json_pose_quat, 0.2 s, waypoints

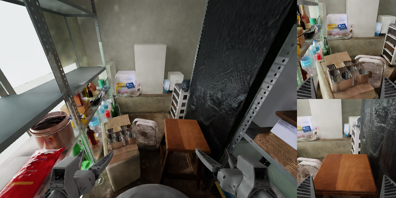R 339 -256 179, 93 0 -36, -1 -100 -2, 119. L 336 251 168, 93 -2 -37, -2 -100 0, 119. Base. Camera 38 25 621, 86 0 -50, 0 -100 0
{"right": {"position": [0.339, -0.256, 0.179], "rotation": [0.007, -0.823, 0.008, -0.567], "gripper": 0.119}, "left": {"position": [0.336, 0.251, 0.168], "rotation": [0.006, 0.828, -0.010, 0.561], "gripper": 0.119}, "base": [0.000, 0.000, 0.000]}

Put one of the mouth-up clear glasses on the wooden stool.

{"base": [0.010, -0.001, -0.002]}
